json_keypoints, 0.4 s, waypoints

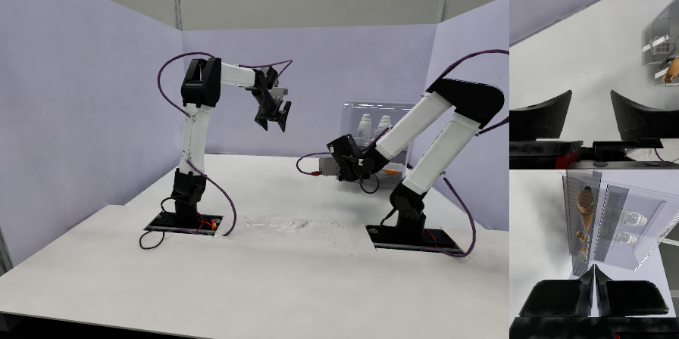R 243 -239 126, 95 -26 -20, 22 8 97, 0. L 440 82 215, 67 -34 -66, -45 -89 0, 79. Camera -674 9 403, 94 13 -32, 14 -99 0
{"right": {"points": [129.7, -208.8, 149.7, 241.0, -240.3, 116.3, 245.5, -238.7, 135.8]}, "left": {"points": [359.4, 122.8, 294.7, 417.2, 37.6, 215.5, 462.2, 126.0, 215.3]}}

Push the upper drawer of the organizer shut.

{"right": {"points": [163.0, -215.7, 121.0, 274.8, -232.8, 79.6, 280.1, -233.2, 98.9]}, "left": {"points": [359.7, 122.7, 294.8, 417.1, 37.2, 215.4, 462.5, 126.3, 215.3]}}
